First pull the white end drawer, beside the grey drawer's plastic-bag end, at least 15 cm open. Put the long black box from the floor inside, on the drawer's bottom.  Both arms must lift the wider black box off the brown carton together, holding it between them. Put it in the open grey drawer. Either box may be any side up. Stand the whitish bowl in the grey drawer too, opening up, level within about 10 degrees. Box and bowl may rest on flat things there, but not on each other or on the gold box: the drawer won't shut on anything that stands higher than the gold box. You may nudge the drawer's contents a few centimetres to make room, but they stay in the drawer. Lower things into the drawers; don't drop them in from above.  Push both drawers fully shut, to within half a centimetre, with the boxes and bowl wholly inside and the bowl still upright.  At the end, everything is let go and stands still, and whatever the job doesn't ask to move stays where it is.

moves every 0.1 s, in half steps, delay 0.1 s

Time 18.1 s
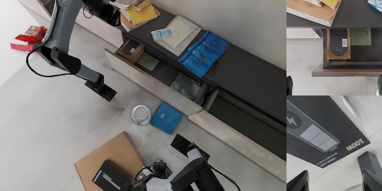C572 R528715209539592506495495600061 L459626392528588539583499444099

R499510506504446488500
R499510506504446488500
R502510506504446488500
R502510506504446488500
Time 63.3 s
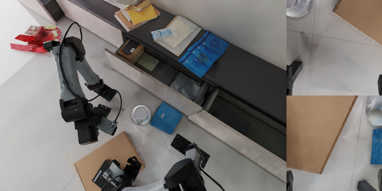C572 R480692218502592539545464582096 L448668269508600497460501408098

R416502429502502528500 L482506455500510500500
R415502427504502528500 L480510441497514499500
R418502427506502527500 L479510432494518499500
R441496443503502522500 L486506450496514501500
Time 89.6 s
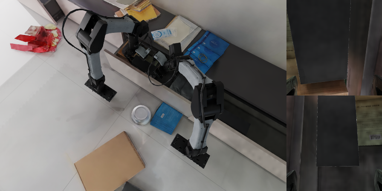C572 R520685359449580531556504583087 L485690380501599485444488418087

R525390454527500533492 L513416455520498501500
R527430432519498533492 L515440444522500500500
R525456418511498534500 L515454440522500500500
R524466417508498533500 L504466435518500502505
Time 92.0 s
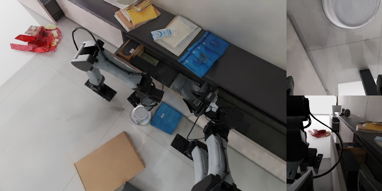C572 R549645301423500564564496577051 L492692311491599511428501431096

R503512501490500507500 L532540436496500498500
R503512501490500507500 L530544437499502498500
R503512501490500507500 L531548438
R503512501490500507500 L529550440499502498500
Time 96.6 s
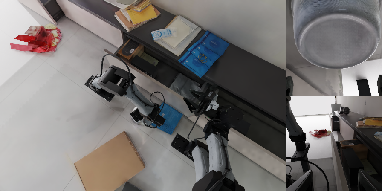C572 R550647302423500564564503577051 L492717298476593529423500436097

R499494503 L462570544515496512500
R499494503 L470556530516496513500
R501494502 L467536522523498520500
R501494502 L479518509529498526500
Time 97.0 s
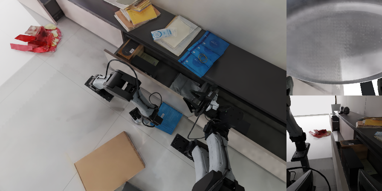C572 R550647302423500564564503577051 L488725303470588536423500436097

R499494503 L503510491533498524500
R499494503 L518516473522498514500
R501494502 L521526467512496504500
R501494502 L518530469501494497500
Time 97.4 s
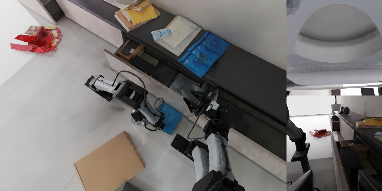C572 R550647302423500564564503577051 L490726301459579547423498436097

R499494503 L514534471496494493500
R499494503 L506538477493494493500
R501494502 L502540477492492496500
R501494502 L496538483493494497500
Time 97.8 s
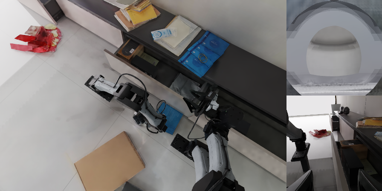C572 R550647302423500564564503577051 L493727298461580546423500436098

R499494503 L494536484496494498500
R499494503 L493530493
R501494502 L493524500500496500500
R501494502 L493524500500496500495
R499494503 L493524500500496500495
R499494503 L492524498498496501495
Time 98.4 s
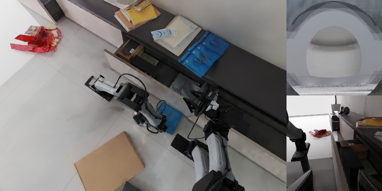C572 R550647302423500564564503577051 L493728298461580546423500436098

R501494502 L492524498498496501507
R501494502 L492524498
R499494503 L484504508502496503500
R499494503 L475484517504498507500
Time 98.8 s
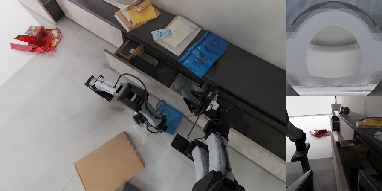C572 R550647302423500564564503577051 L493728298461580546423500436098

R501494502 L472472519506498506500
R501494502 L471464522506498506500
R499494503 L476452521506498506500
R499494503 L479446519505498504500
R501494502 L485464510
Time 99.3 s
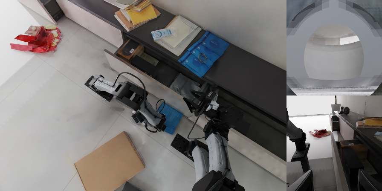C572 R550647302423500564564503577051 L490724300459577548423499436098

R501494502 L489482502502498499500
R501494502 L493496500499498498500
R499494503 L494498499
R499494503 L493496500
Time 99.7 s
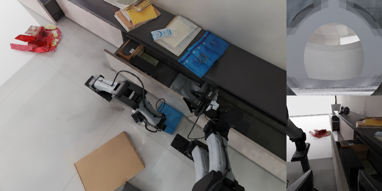C572 R550647302423500564564503577051 L490722300459578548423499436098

R501496502 L491494501
R501496502 L492494503
L492494503
L492494503
L491494501
L491494501
L492494503
L492494503
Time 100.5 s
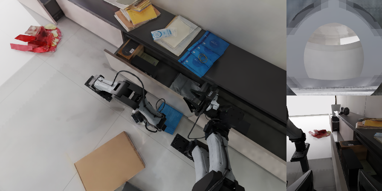C572 R550646302423500564564502577051 L490722300459578548423499436098

L492494503
L491496501
L491494501
L493494500
L496494501
L496494501
R503502501502504499500 L503480508494494484500
R506502501502508499500 L509468518491494468500
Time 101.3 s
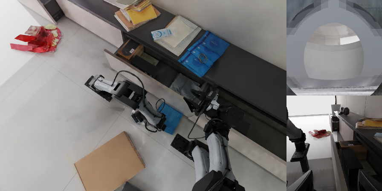C572 R550646302423500564564502577051 L490722300460578547423499436098

R506502501502506499500 L503442527488494465500
R503504501 L496428537491494468500
R503506501 L497428543489494469500
R503506501 L502432542488496467500
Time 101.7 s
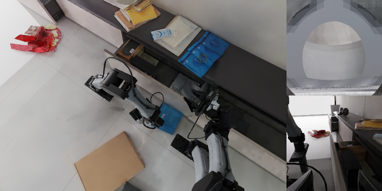C572 R550646302424500565565501576051 L490714302475589539425508434098

R503506501 L504434543489496469500
R503506501 L503434541491498472500
R503506501 L502436539494498473500
R503506501 L504436538494498473500
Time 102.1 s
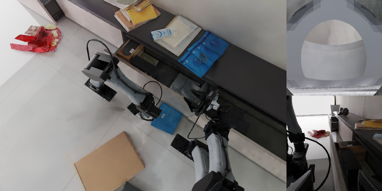C572 R550646302424500565565501576051 L491702307491595531429516431098

R503506501 L506438537495498474500
R502506499 L506440534495498474500
R502506499 L509440535496500472500
R501506497 L512436535496500472500
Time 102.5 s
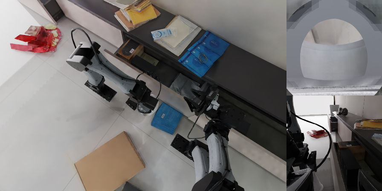C572 R550646302424500565565501576051 L492692311504597526433522429098

R499506498 L514436536494500470500
R499506498 L515440533493502471500
R499508498 L514446529488504472500
R499508498 L516450523484506472500
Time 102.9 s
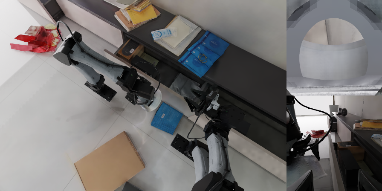C572 R550645302425500566566500575051 L495680315522595520439529426098

R499508498 L521454524482508473500
R499508498 L526458524481510472500
R499508498 L531464525482512469500
R499508498 L534468525483514468500
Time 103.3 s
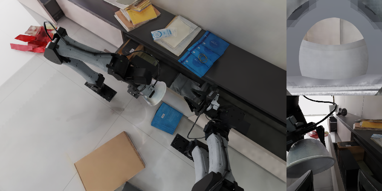C572 R550645302425500566566500575051 L502668320545589510447536423098

R481512503496502501500 L534474525486514471500
R462516508494504502500 L533482524486516476500
R453514512 L533486524488516474500
R455514516498506501500 L533486524488516474500
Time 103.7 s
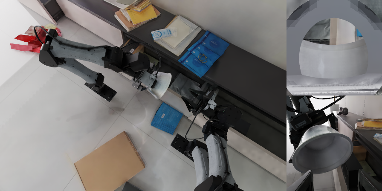C572 R546646303424500565565501576051 L510661327564577502454541421098

R459516518496508501500 L532488527488516474500
R462514518496508501500 L531492525487516477500
R474512515496508501500 L522500514489514483500
R479510516497508499500 L518506505487514487500
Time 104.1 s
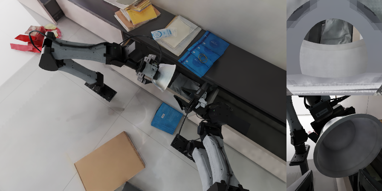C572 R538646305424501565565500576051 L517656334576565497459544420098

R481508518498506501500 L517510503484512491500
R479506516 L516512506486508493500
R483504514 L517518503486508497500
R486500512 L513522501487506499500
